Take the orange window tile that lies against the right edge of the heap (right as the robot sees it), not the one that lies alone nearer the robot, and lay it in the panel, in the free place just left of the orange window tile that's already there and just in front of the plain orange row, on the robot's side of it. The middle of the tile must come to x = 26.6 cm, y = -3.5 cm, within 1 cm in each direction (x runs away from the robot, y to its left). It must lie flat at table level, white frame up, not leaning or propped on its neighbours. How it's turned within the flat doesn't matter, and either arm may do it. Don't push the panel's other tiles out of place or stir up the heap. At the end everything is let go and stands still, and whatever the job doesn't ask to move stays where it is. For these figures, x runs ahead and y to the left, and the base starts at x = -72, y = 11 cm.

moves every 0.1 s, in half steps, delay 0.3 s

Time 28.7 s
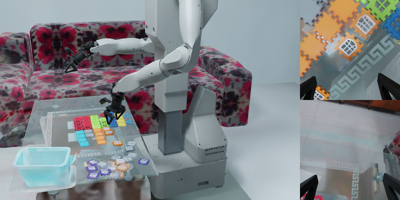C520 R363638786421559484468482593089e510608827 L445696710478597512553502585081e543594659 E500551

hold
hold
hold
hold
hold
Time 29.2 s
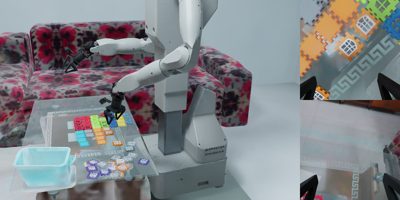C520 R363638786421559484468482593089e510608827 L445696710478597512553501585081e543594659 E500551

hold
hold
hold
hold
hold
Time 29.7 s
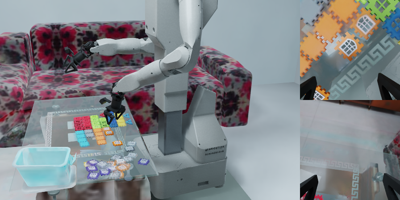C520 R363638786421559484468482593089e510608827 L445696710478597512553501585081e543594659 E500551

done
